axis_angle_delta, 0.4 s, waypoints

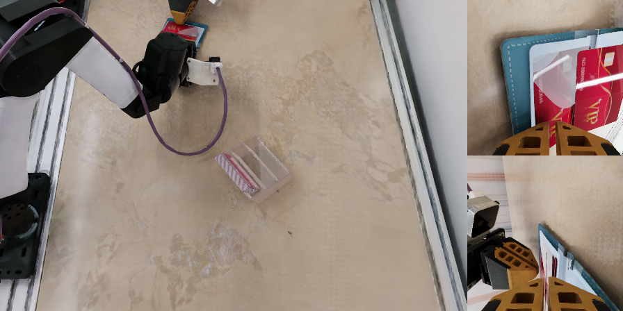R 305 89 38, 27 88 -39, -10 -38 -92, 0. L 278 191 23, -20 -65 -73, -22 -70 68, 0. Camera 382 -537 753, 2 44 -90, 100 -3 1

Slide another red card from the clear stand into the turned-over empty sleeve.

right position: 0.3 0.2 0.7; rotation: 0.52 -0.86 0.00 1.6; gripper: 1.4
left position: -0.1 0.1 -0.3; rotation: 0.85 0.09 -0.52 0.9
